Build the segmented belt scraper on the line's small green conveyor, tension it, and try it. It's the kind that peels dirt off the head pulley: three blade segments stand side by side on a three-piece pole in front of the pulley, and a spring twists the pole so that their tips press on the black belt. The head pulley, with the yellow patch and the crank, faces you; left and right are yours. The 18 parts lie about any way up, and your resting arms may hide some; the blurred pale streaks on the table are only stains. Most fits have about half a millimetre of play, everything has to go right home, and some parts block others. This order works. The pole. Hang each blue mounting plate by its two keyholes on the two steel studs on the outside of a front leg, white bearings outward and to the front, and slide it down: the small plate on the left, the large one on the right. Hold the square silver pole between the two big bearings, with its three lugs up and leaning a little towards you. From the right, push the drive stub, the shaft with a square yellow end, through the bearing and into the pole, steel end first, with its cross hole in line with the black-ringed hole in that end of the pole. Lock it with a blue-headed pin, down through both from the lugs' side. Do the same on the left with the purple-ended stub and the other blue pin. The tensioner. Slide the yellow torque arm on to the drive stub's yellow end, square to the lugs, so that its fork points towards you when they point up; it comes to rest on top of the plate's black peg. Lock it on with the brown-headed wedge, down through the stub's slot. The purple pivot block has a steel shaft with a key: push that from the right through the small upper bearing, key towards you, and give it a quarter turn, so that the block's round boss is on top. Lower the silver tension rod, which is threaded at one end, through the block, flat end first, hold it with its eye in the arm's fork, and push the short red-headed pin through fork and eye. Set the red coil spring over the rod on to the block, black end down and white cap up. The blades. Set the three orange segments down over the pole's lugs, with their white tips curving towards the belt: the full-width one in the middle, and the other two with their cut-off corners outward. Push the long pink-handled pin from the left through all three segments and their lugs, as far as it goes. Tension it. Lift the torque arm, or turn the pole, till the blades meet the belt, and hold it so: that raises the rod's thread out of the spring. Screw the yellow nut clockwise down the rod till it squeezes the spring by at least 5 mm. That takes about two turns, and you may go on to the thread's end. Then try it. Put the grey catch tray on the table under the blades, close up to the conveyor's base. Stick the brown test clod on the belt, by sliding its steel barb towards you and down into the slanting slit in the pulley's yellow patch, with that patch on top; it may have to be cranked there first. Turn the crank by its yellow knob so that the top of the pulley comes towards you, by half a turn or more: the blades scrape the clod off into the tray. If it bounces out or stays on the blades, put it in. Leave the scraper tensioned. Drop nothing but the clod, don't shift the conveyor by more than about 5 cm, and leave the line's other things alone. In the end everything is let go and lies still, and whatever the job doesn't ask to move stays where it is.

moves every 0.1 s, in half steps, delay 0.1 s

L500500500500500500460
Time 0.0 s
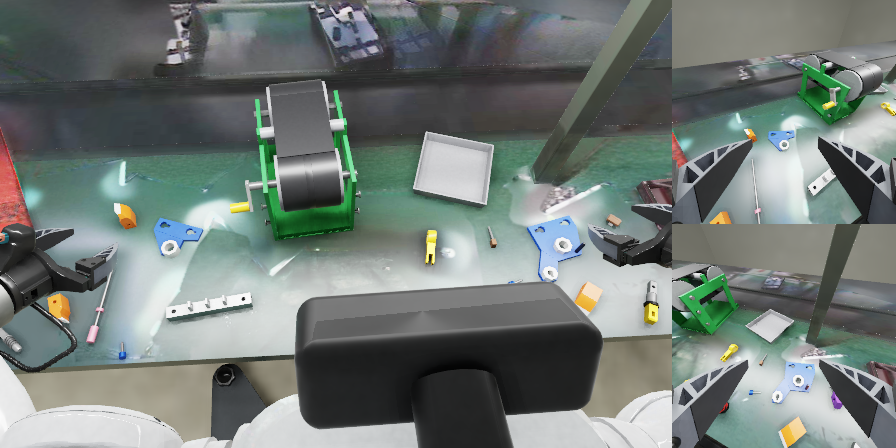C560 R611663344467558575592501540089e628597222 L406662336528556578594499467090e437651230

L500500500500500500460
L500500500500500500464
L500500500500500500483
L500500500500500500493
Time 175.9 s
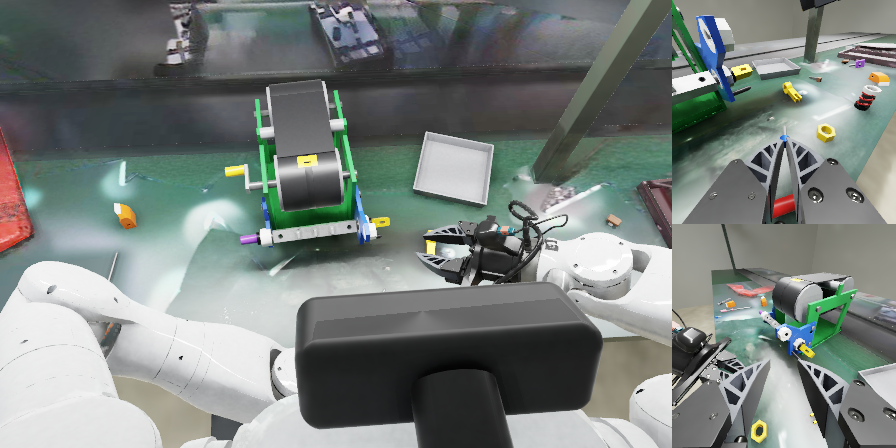C560 R537678340419544540544500590035e631602265 L519708328551551569581499441011e422626289

L503488486476476474490e479520462
L497480482469466466490e468526443
L489472485463458457490e461526429
L472466494461452453490e456520418
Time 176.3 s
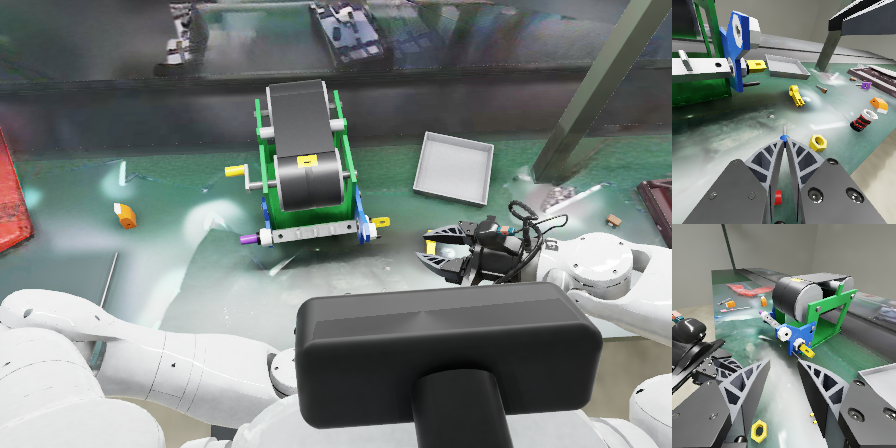C560 R537678340419544540544500590035e631602265 L519704326548553570588473460011e418629282

L454462502463450453490e455512412
L439460507469450458490e455504410
L427462512475452462490e458496415
L427464512481458466490e462488423
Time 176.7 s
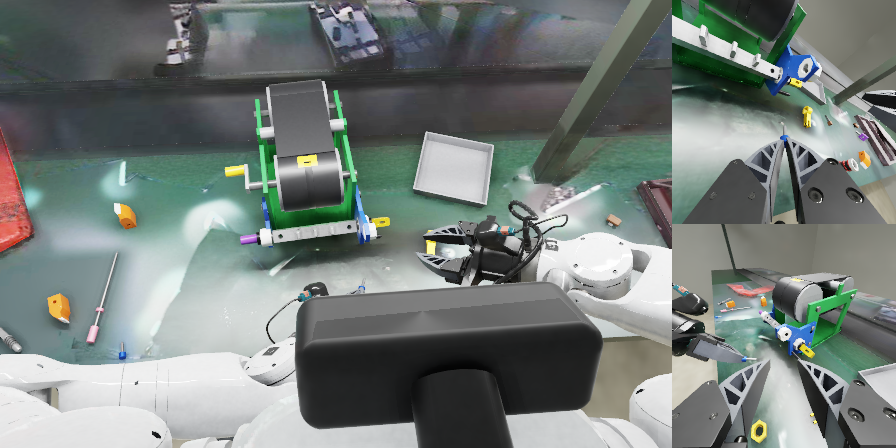C560 R537678340419544540544500590035e631602265 L510695328541555573580440500011e410631266

L429468511486466475490e469484437
L443476506491474483490e477484454
L466486503495484490490e486490473
L488496499496494496490e495496488
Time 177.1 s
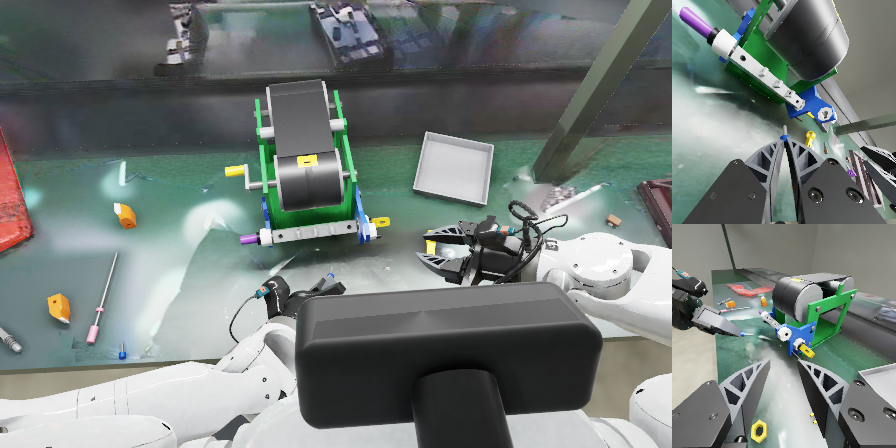C560 R537678340419544540544500590035e631602265 L497689331533556576567429523011e404629255

hold
hold
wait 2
L506496506500498498490e506506500
L516490525499490490490e520526500
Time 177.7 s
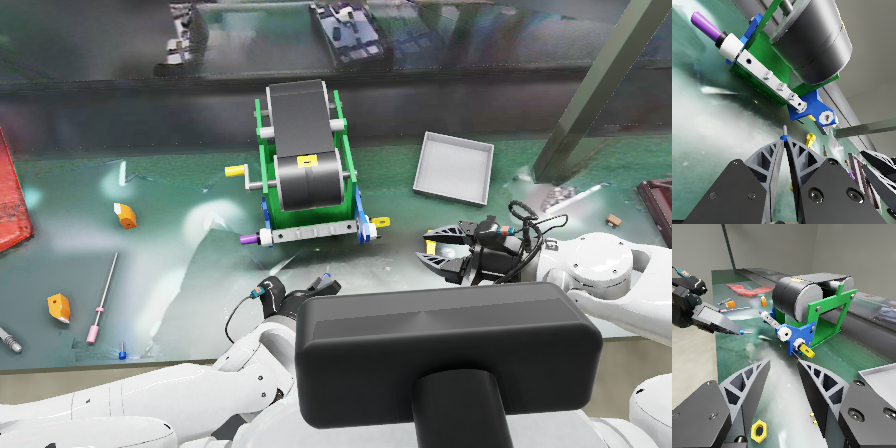C560 R537678340419544540544500590035e631602265 L496689331533556576566429525011e404629254

L530484548494478477490e544550501
L539480567488466467490e566568499
L540476577483456459490e589580495
L536482577476450452490e605580486
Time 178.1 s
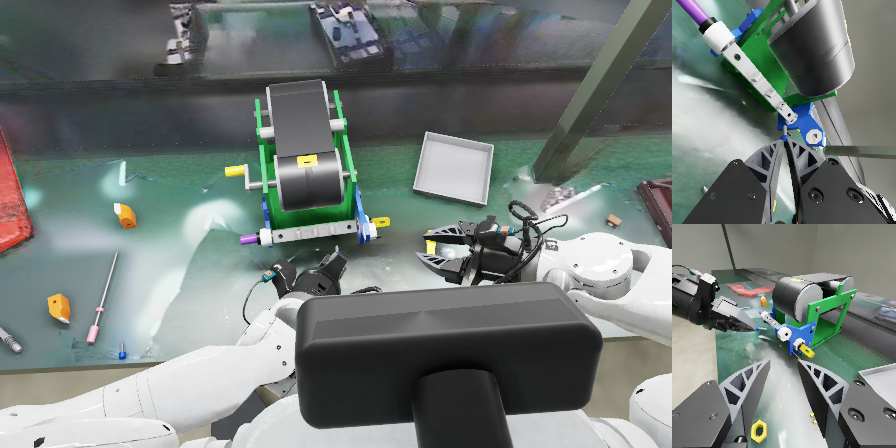C560 R537678340419544540544500590035e631602265 L502685342528556578547421539011e414638253

L527494566470448448490e616574479
L518508550464448445490e619562471
L512522533460452445490e615548469
L509528517464458451490e600532472
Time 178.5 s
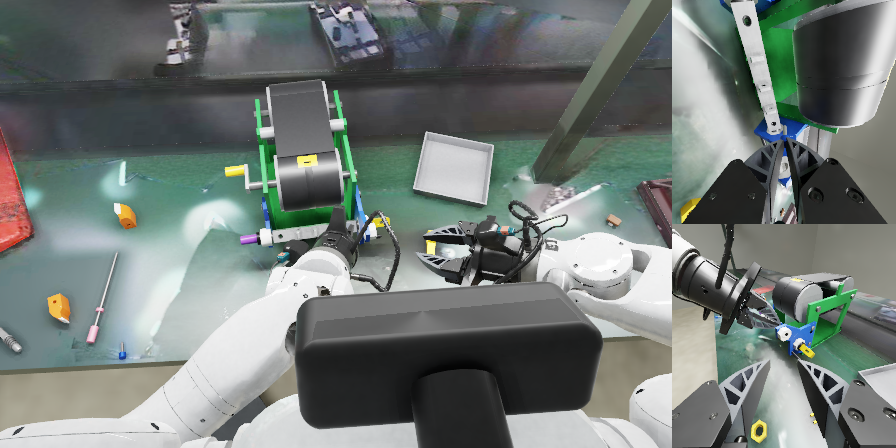C560 R537678340419544540544500590035e631602265 L506685354522564573499425566011e435652250

L506528506471468462490e578520476
L506520498480480476490e551510484
L502510498491492491490e523504494
hold
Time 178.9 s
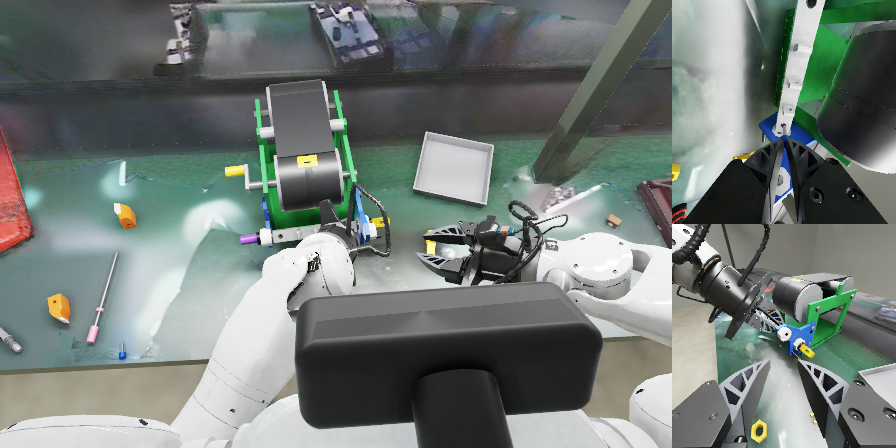C560 R537678340419544540544500590035e631602265 L507689355524571566470441575011e449656246

hold
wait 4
L500504502
L500506504502500498490
L500506506
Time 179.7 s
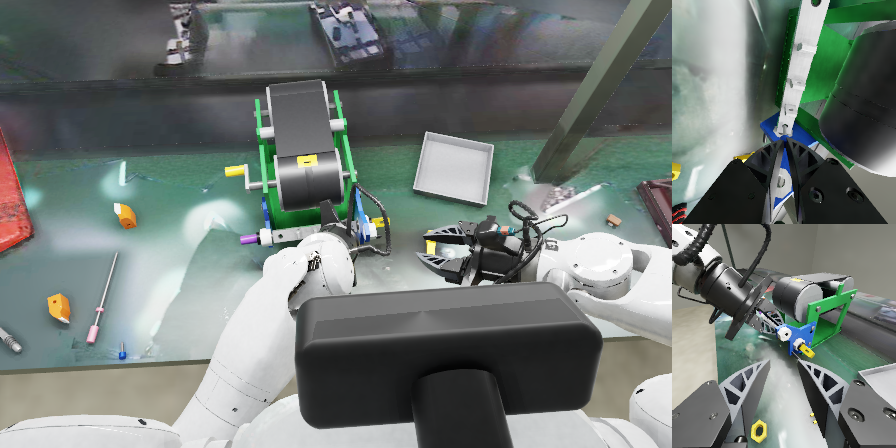C560 R537678340419544540544500590035e631602265 L507690356524571566469442575011e449656245

L500508504
L500508506
L498508506
L498506504
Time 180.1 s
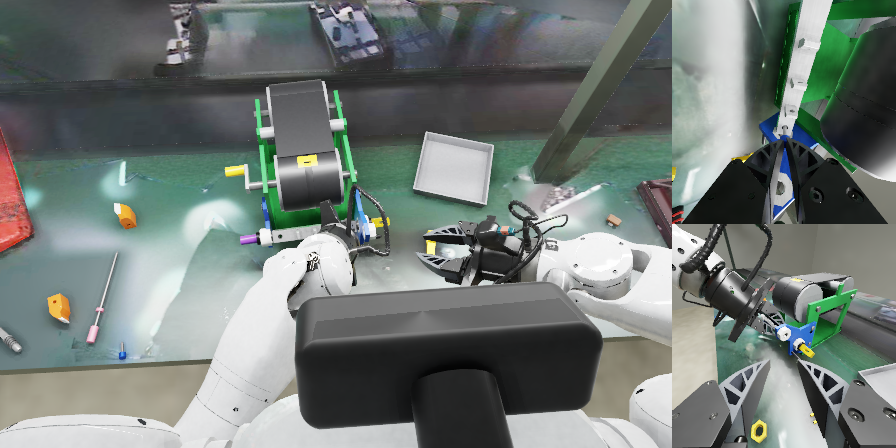C560 R537678340419544540544500590035e631602265 L507691356525571566469441575011e450656245

L498502502
hold
hold
L498504504
L498508506
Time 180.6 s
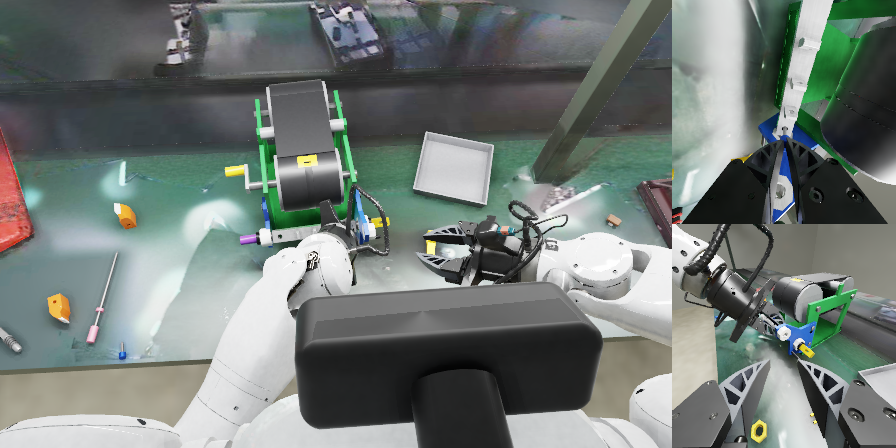C560 R537678340419544540544500590035e631602265 L507692357525571566469441575011e450656245

L497510508
L498506504
L498506504
L498508506
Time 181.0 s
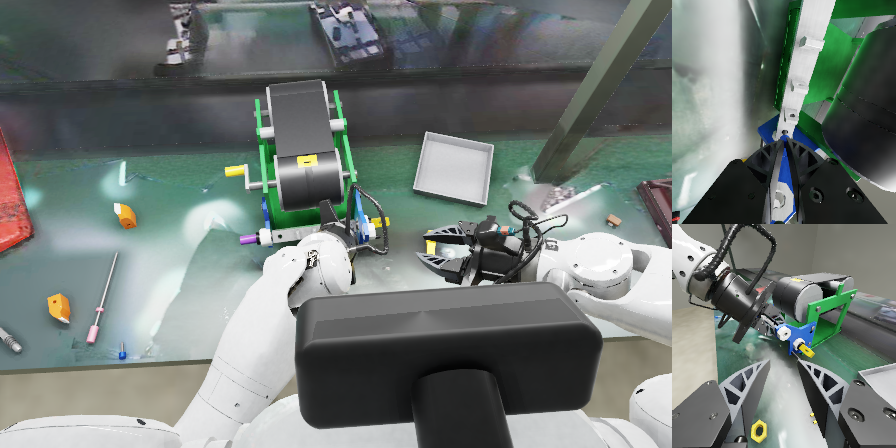C560 R537678340419544540544500590035e631602265 L507693358525571566469441575011e451656246

L498508506
L498506504
L498506504
L498508506
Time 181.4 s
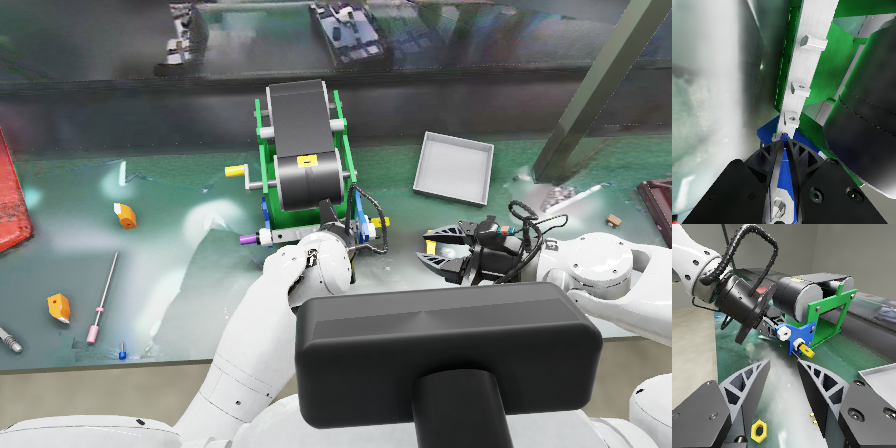C560 R537678340419544540544500590035e631602265 L507694359525571566469441575011e451656246

L497510508
L498506504
hold
L498504502
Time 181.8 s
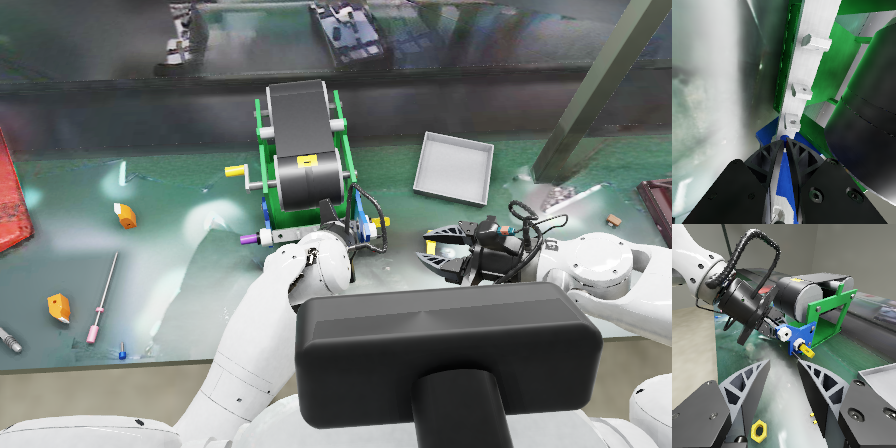C560 R537678340419544540544500590035e631602265 L507695360525571566469441575011e451656247

L498504502
L496504502
L496504502
L496504502
L496504502
L496504502
L496504502
L496504502
L496504502
L496504502
L496504502
L496504502500500502525
L496504502500500502525
L498500500500500502519
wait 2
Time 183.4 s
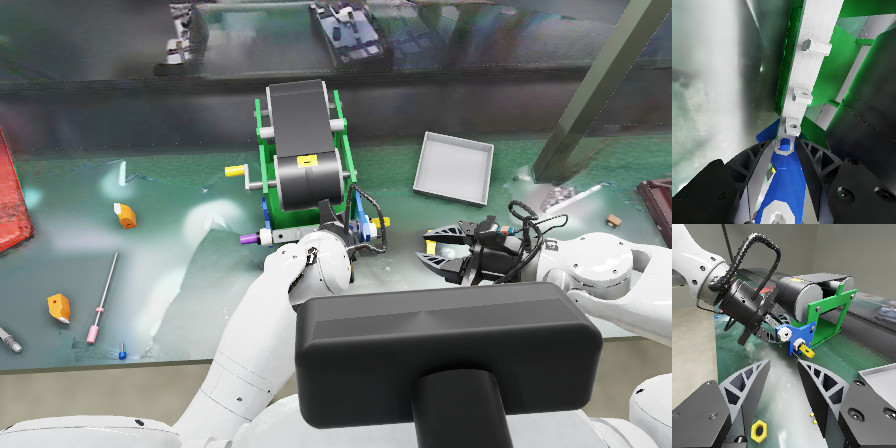C560 R537678340419544540544500590035e631602265 L506696359524571566469441575035e451656247

hold
hold
L496490494
L495482486
L495486486
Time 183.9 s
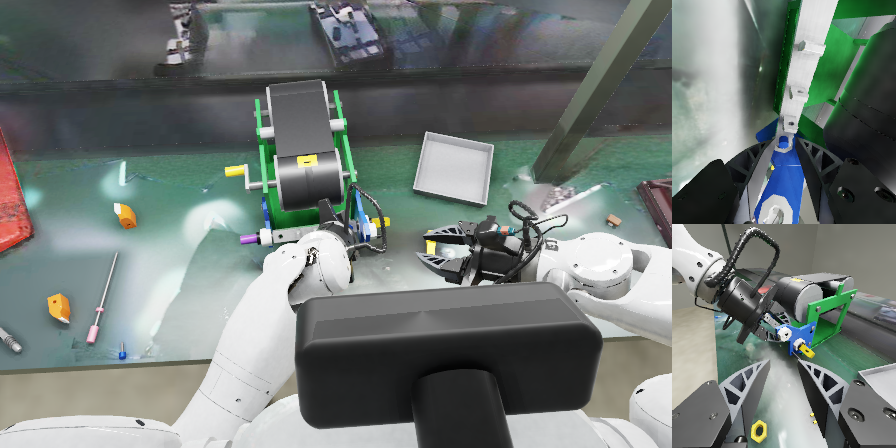C560 R537678340419544540544500590035e631602265 L506694359524571566469441575035e450656247

L495488484
L494484479
L494480477
L494482479
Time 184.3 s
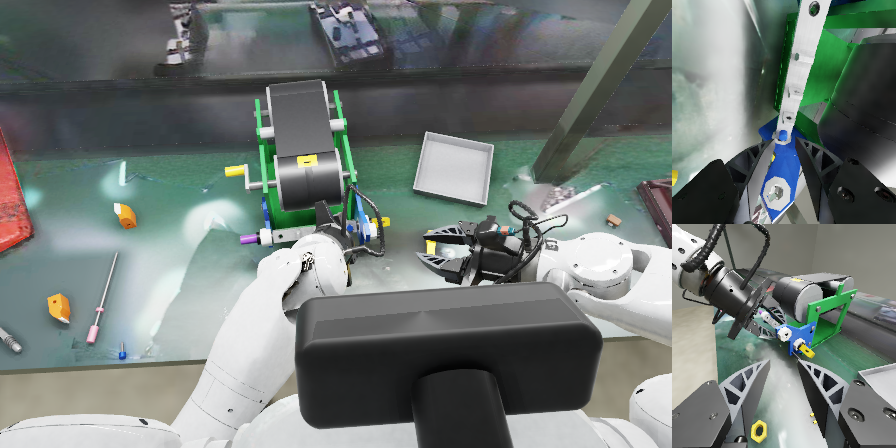C560 R537678340419544540544500590035e631602265 L505691356524571566469441575035e448656244

L494482479
L495488486
L499496492e507500486
Le509502491
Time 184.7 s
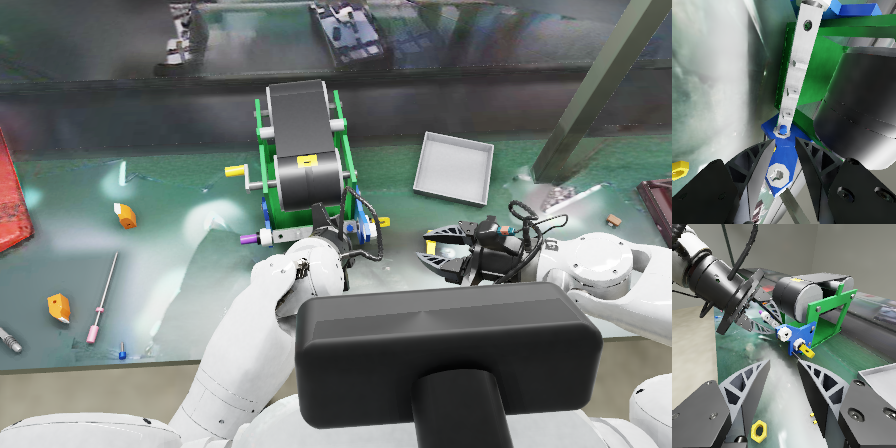C560 R537678340419544540544500590035e631602265 L504687353524571566470441575035e446655242

hold
hold
hold
L498500496500502502500e494498498
L495504484503510512500e472494502
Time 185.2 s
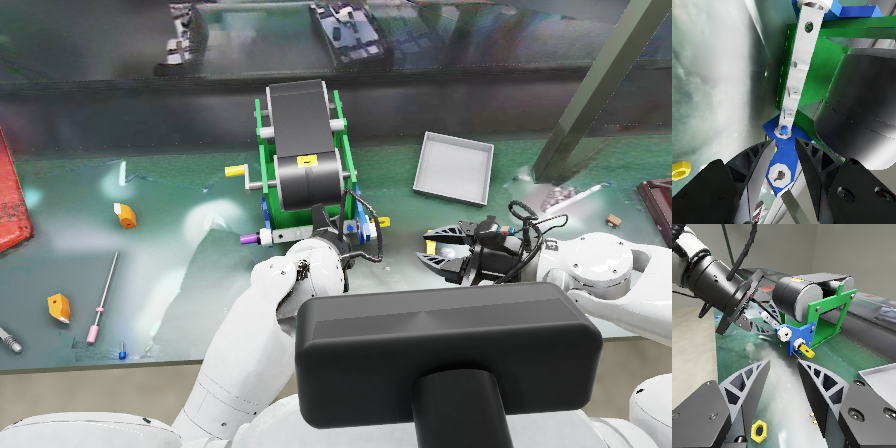C560 R537678340419544540544500590035e631602265 L504688352524571566470441575035e446655242

L487512465504520526500e441486506
L476520448505528538500e415476510
L461528433504534546500e395462514
L442540415502538552500e385448513
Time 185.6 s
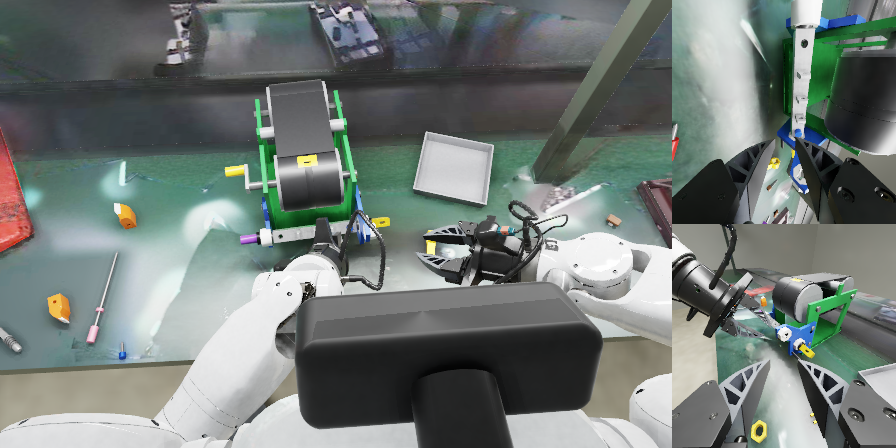C560 R537678340419544540544500590035e631602265 L501690344519574564494435576035e435652243

L421544406498538554500e381432513
L401546398496534554500e387420511
L389540401494530552500e397414508
L385536403490526547500e413414503
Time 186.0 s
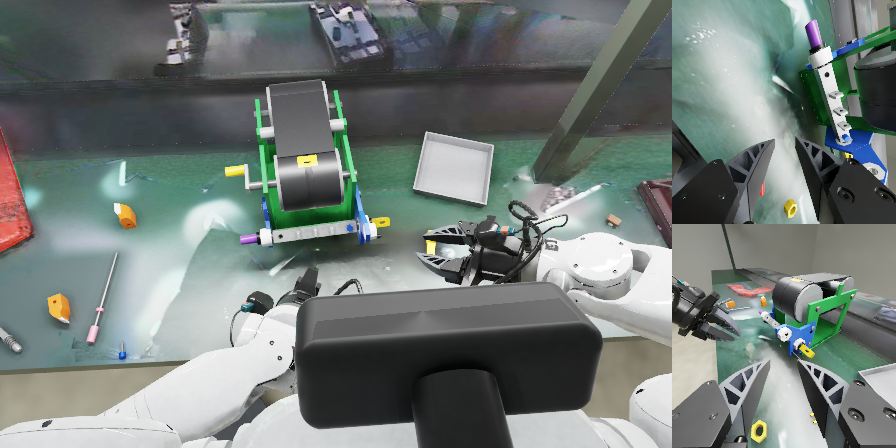C560 R537678340419544540544500590035e631602265 L485699324507580560536442573035e413639245

L394522418491520539500e432420501
L413514435492514529500e452436500
L445506462495508518500e472458500
L475502486497502508500e488482501
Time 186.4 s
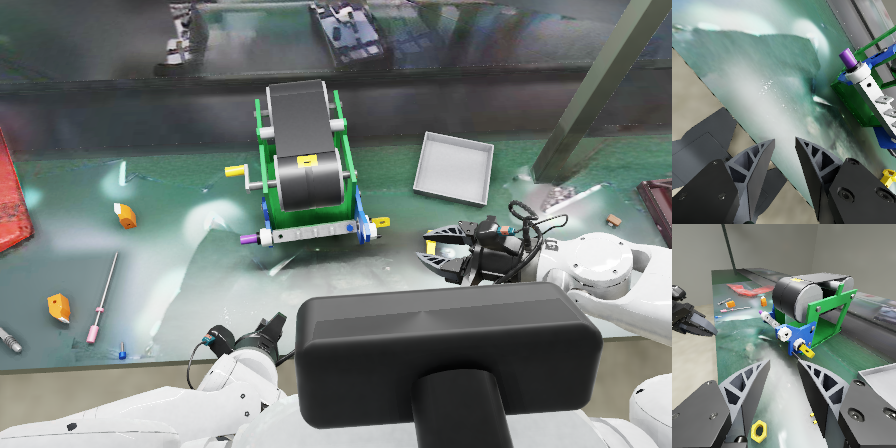C560 R537678340419544540544500590035e631602265 L466703309494584555557458571035e400625245

L494498500
hold
hold
hold
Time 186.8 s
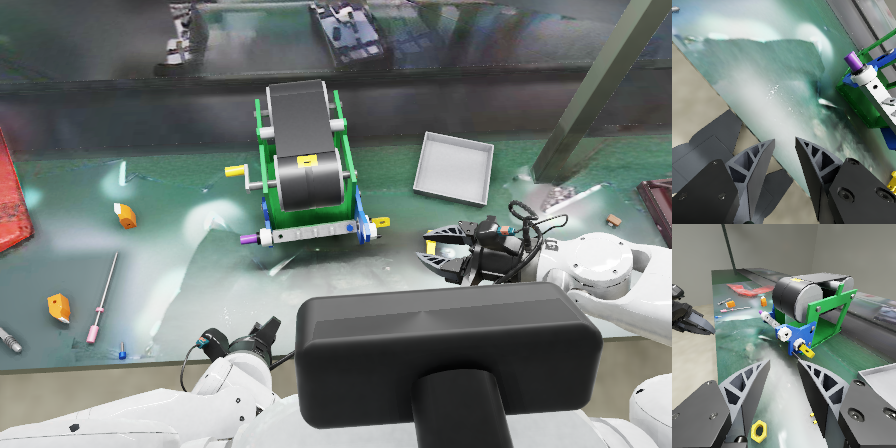C560 R537678340419544540544500590035e631602265 L464703308492584554558460571035e399622245

L476510498501506508500e492486499
L414530491504516524500e474454498
L335548479502528546500e456412495
L274548459497536560500e451382490
L254530443491536560500e459370485
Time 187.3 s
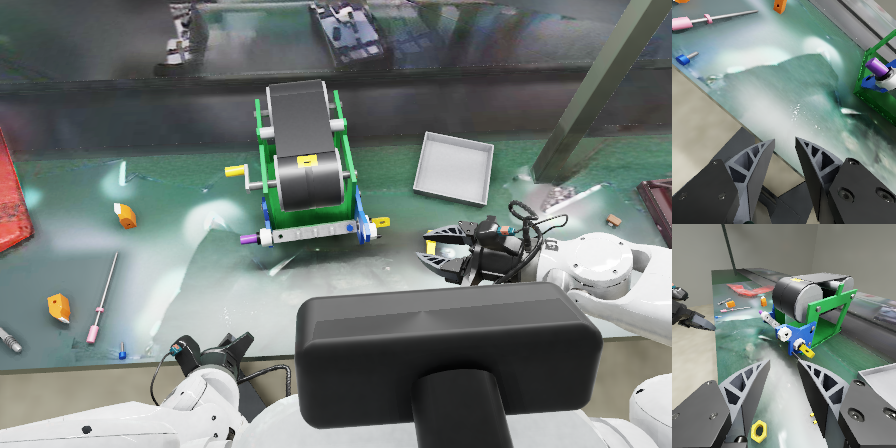C560 R537678340419544540544500590035e631602265 L444710305484580558575472560035e394612244

L274510435488530549500e473382482
L345496450492518531500e487420485
L430496475495506516500e496466494
L485500493
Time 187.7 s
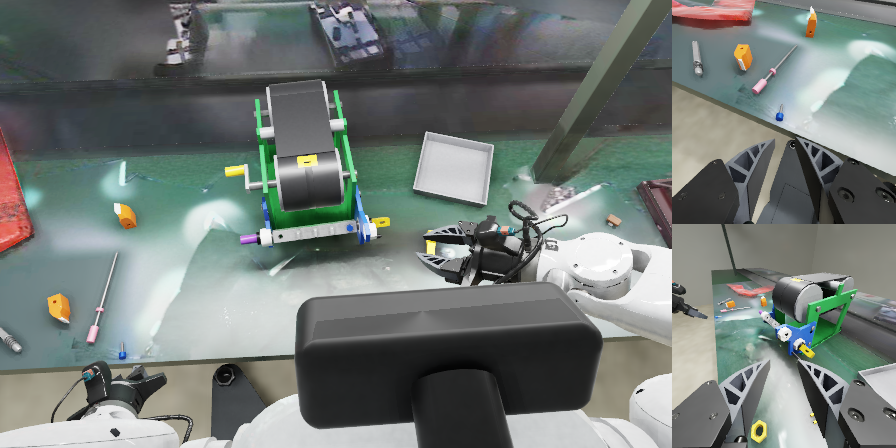C560 R537678340419544540544500590035e631602265 L407712295471577557589499546035e388593242

hold
hold
hold
L495504508506504502500
L491506515512508505500
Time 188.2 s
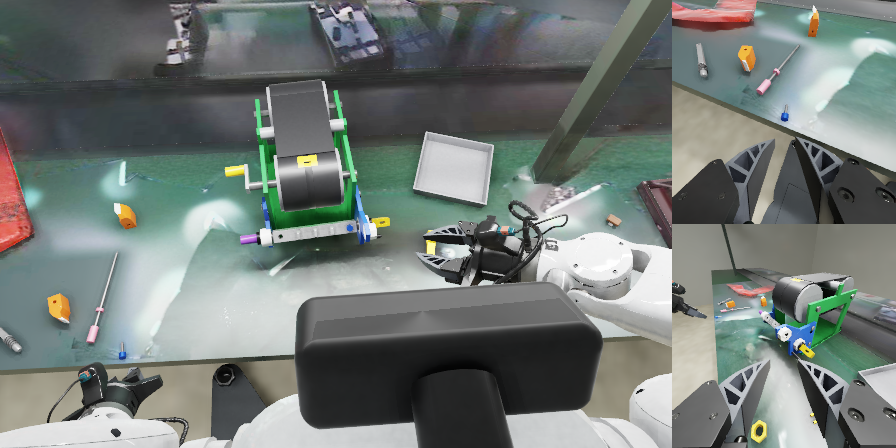C560 R537678340419544540544500590035e631602265 L406712295471576558589500545035e388593242

L489510515512510505500
L491510513512510505500
L491508509510506505500
L496510506506504502500
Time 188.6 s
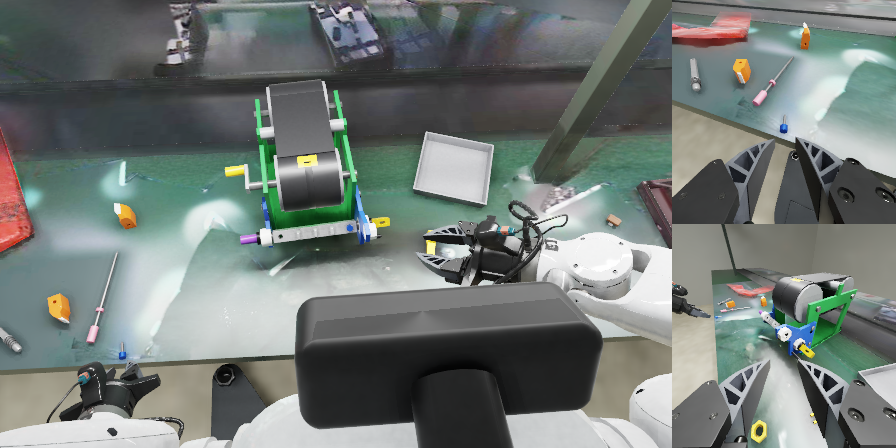C560 R537678340419544540544500590035e631602265 L404713299472570566592500539035e389596242

L495510508504504502500
L495508510504504500500
L495506510504502500500
L493506508504502502500
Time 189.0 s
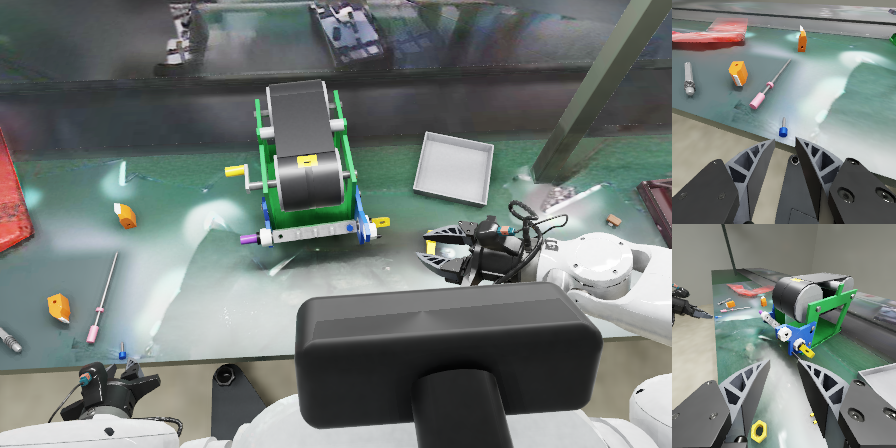C560 R537678340419544540544500590035e631602265 L404714301473567569593500537035e389598242

L495506508
L495506508504502502500
L497504508
L498506506
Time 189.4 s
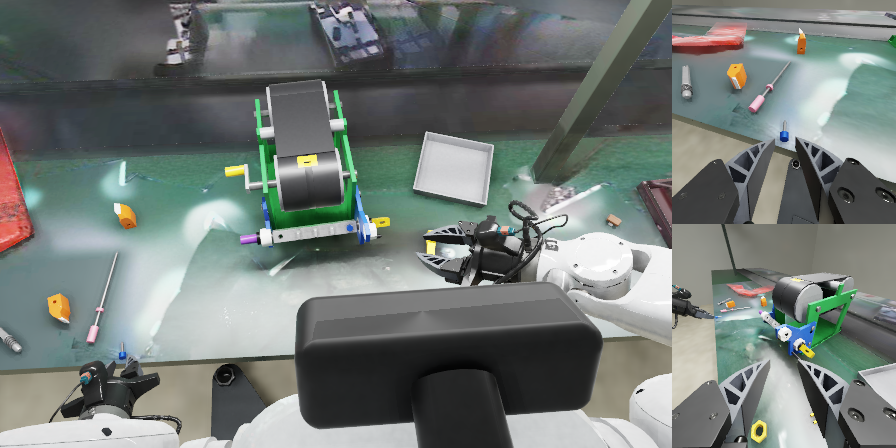C560 R537678340419544540544500590035e631602265 L403715302473565571594500535035e390600242

L496506506
L495506508
L497506510
L497506510
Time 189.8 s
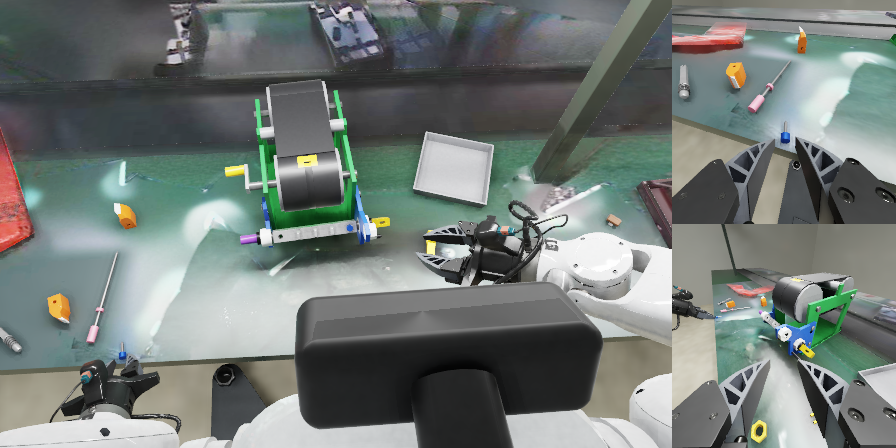C560 R537678340419544540544500590035e631602265 L402717303473565571594500535035e390601243

L497506510
L497506510
L500502506
hold
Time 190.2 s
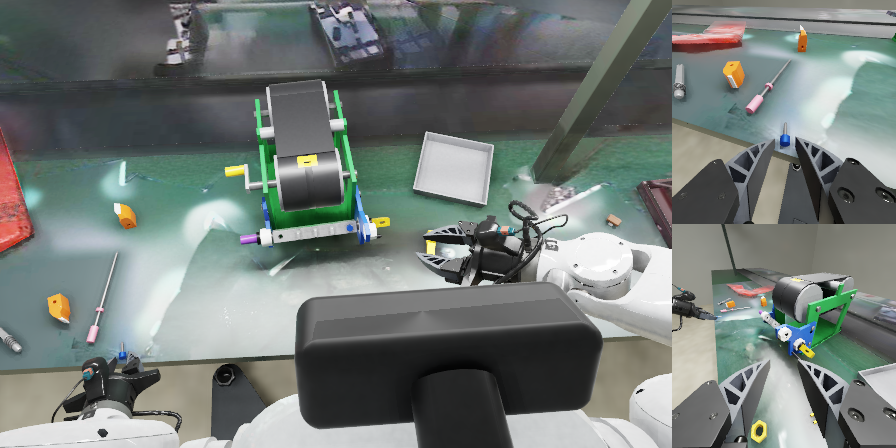C560 R537678340419544540544500590035e631602265 L402718305473565571594500535035e390602243

hold
hold
L498500502500500500465
L498500502500500500465
L498500502500500500479
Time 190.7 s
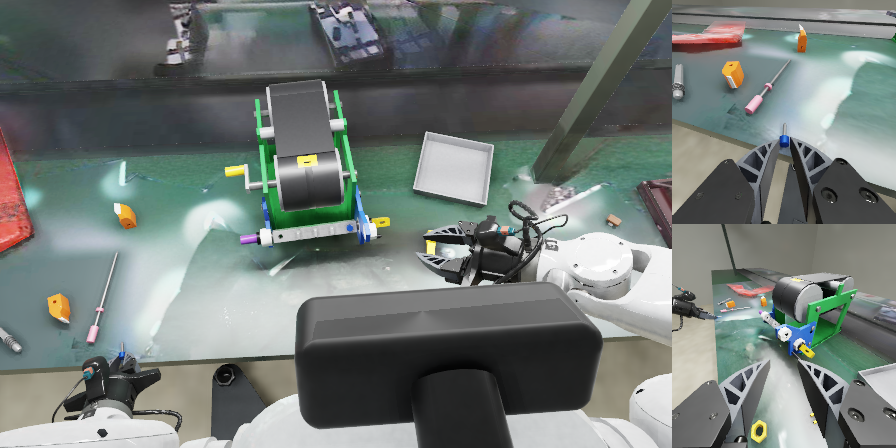C560 R537678340419544540544500590035e631602265 L402718305473565571594500535016e390602243

L498500502500500500489
L498500500500500500489
L498498500500500500489
hold
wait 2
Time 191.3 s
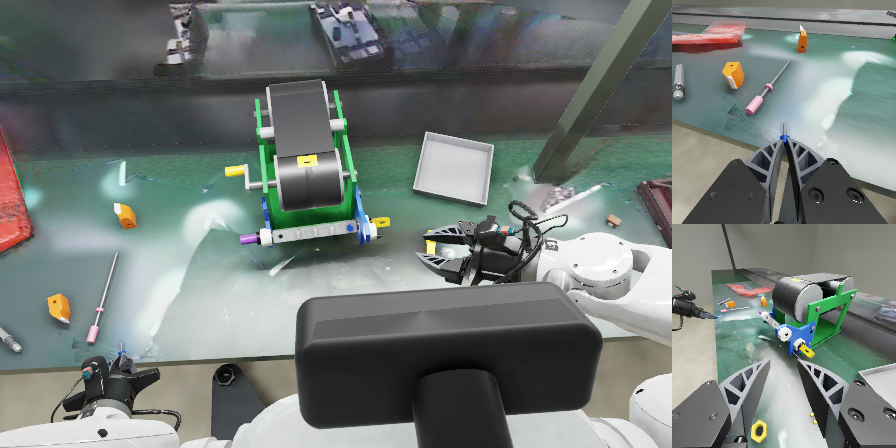C560 R537678340419544540544500590035e631602265 L402718305473565571594500535011e390602243

hold
L500488500
L500476500
L498470500
L498478502
L498478502
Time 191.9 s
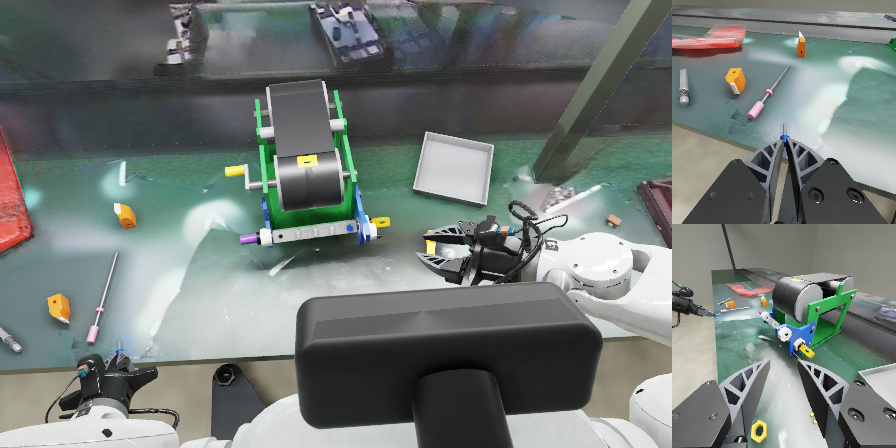C560 R537678340419544540544500590035e631602265 L402714305474565571594500535011e389598242

L498472500
L498468500
L496478500
L498490502
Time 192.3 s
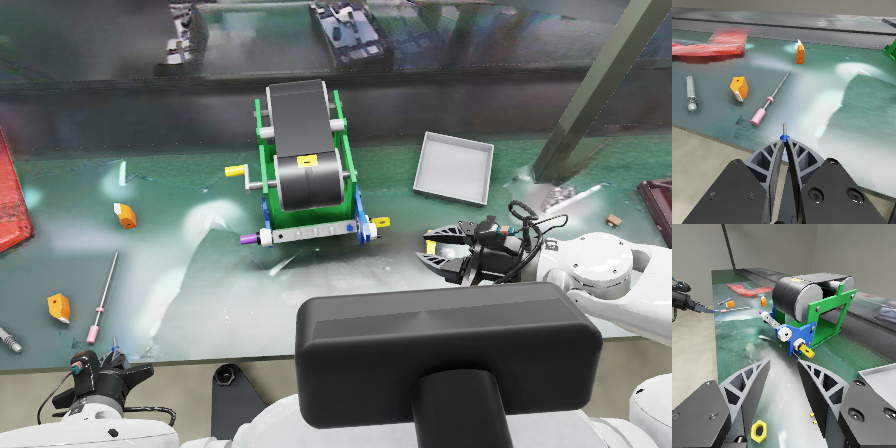C560 R537678340419544540544500590035e631602265 L402709305474565571594500535011e389594242

hold
hold
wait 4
L507502509500496498490e500506502
L532508531499488492490e504524506
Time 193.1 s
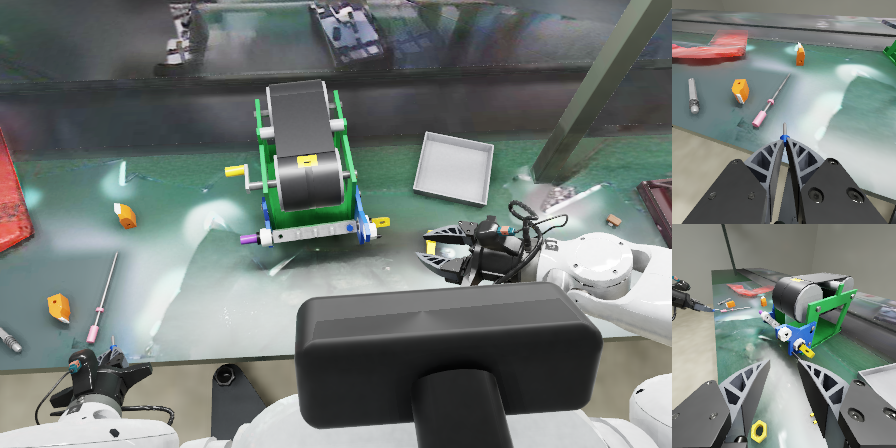C560 R537678340419544540544500590035e631602265 L402708305473565571593500536011e389594242

L572512560498480480490e507548513
L616508581496476468490e515568519
L652500588491474459490e522582526
L682482588488476453490e532592533
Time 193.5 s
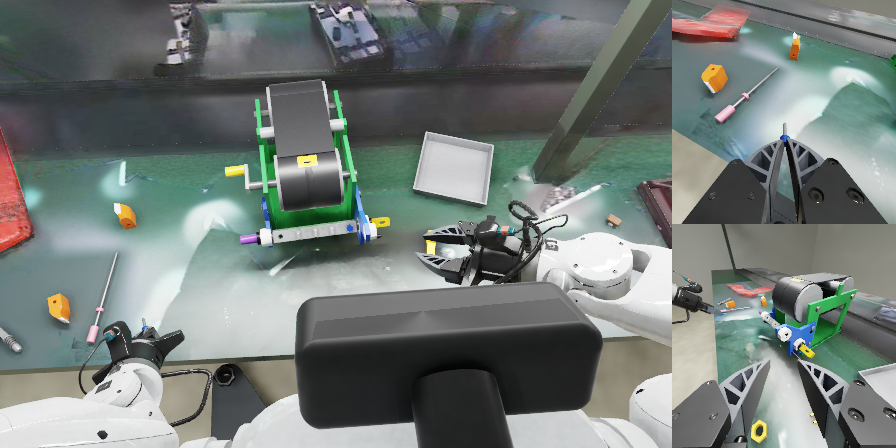C560 R537678340419544540544500590035e631602265 L417710316473573563586489550011e391603245

L700454585486482449490e539592535
L703432572486492447490e545588536
L690414557488500451490e546576534
L660412538489504457490e544564529
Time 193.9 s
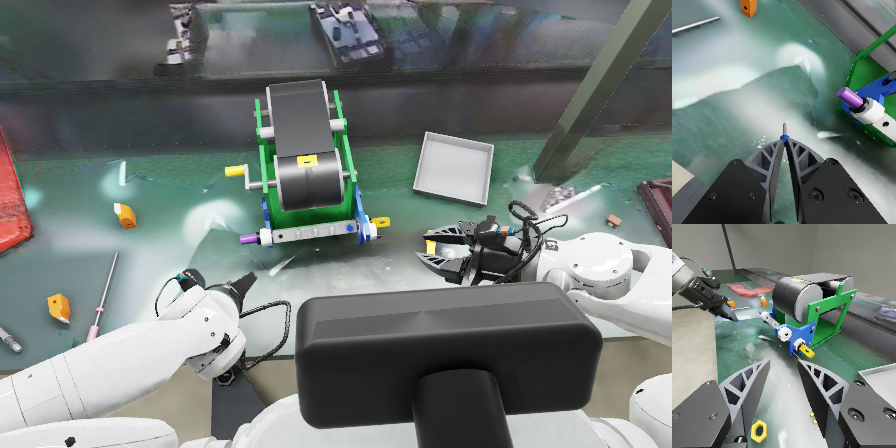C560 R537678340419544540544500590035e631602265 L455702330494586551573469561011e398620251

L620420527492506467490e536548523
L571448515498504480490e523528514
L531476508501502492490e510512505
L506496500
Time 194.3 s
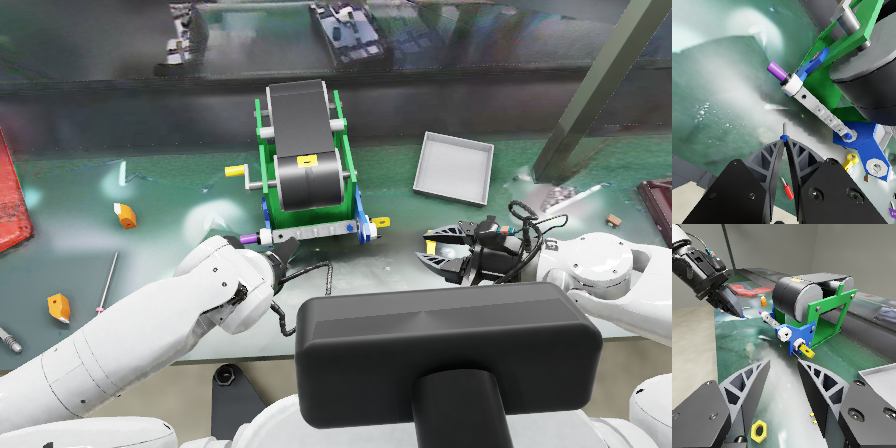C560 R537678340419544540544500590035e631602265 L476689334513588546567458561011e404629255

hold
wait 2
L499504508496500496490e502502500
L496512532489494485490e510512503
L491516560484488473490e522524506
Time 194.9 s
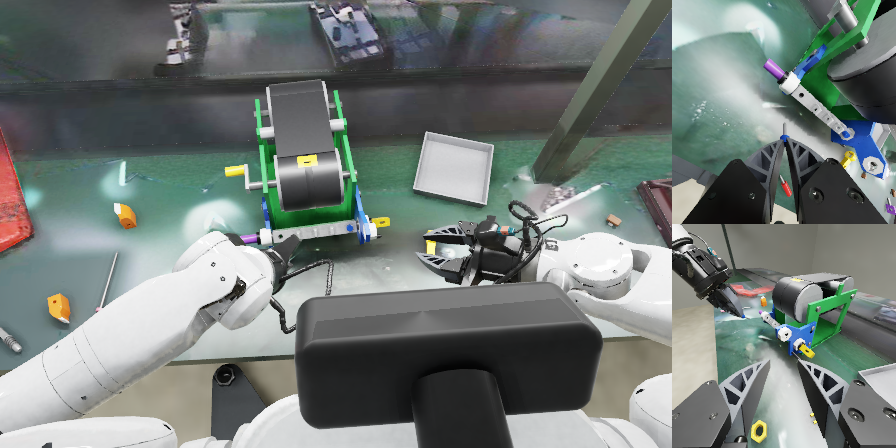C560 R537678340419544540544500590035e631602265 L476689336516588544566458562011e405630256

L490510573483484461490e526528506
L493498570485482457490e526526506
L492494550492486469490e518518503
L496498522497494488490e510510501
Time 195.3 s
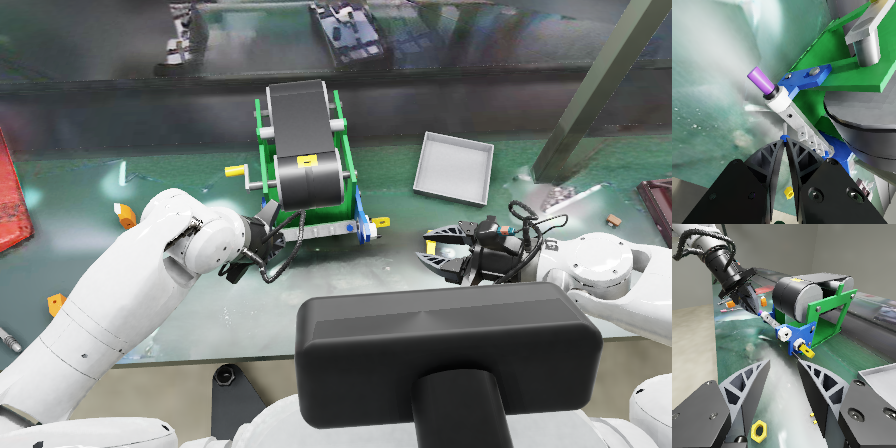C560 R537678340419544540544500590035e631602265 L475690348534586537548450572011e409634257

L500502504
hold
hold
hold
